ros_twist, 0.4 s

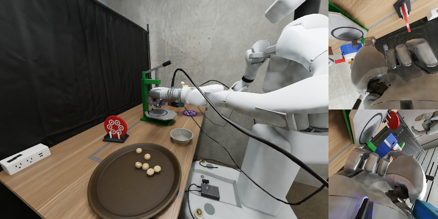R 532 -71 192, 44 90 0, -90 44 0, 0, tips -11 -154 235, -13 -159 236, -3 -140 142, 17 -141 135, 35 -148 125. L 571 193 203, 52 -16 -84, 83 30 46, 35, tips -61 143 224, -60 188 225, -30 149 127, -9 151 124, 10 157 116. Camera 279 780 407, 33 -88 -34, -94 -35 -1

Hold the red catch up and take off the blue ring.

right_twist: {linear: {x: 0.000, y: 0.000, z: 0.000}, angular: {x: 0.00, y: 0.00, z: 0.00}}
right_gripper: {position: 0.000}
right_thumb: {thumb_x: 0.000, thumb_y: 0.000, thumb_z: 0.000}
right_index: {index_x: 0.000, index_y: 0.000, index_z: 0.000}
right_middle: {middle_x: 0.000, middle_y: 0.000, middle_z: 0.000}
right_ring: {ring_x: 0.000, ring_y: 0.000, ring_z: 0.000}
right_little: {little_x: 0.000, little_y: 0.000, little_z: 0.000}
left_twist: {linear: {x: -0.028, y: -0.102, z: 0.016}, angular: {x: -0.58, y: 0.30, z: 0.27}}
left_gripper: {position: 0.037}
left_thumb: {thumb_x: 0.000, thumb_y: 0.000, thumb_z: 0.000}
left_index: {index_x: 0.000, index_y: 0.000, index_z: 0.000}
left_middle: {middle_x: 0.000, middle_y: 0.000, middle_z: 0.000}
left_ring: {ring_x: 0.000, ring_y: 0.000, ring_z: 0.000}
left_little: {little_x: 0.000, little_y: 0.000, little_z: 0.000}
